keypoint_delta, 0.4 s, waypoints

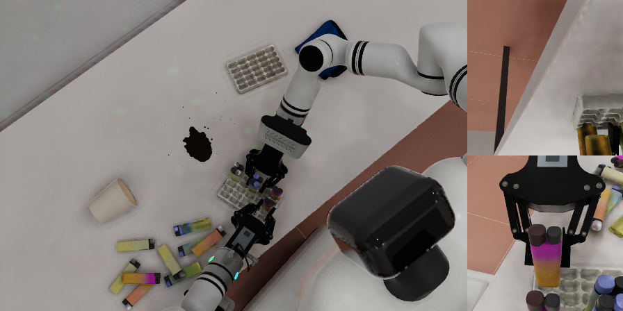R 51 1182 252, -33 76 -55, -86 0 51, 26. L 63 1139 187, 49 49 72, -82 -3 57, 22. Camera 1203, 0 97 26, 100 0 0

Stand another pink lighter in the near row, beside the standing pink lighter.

R500500500504500498496500502 L507508508515499490480497516
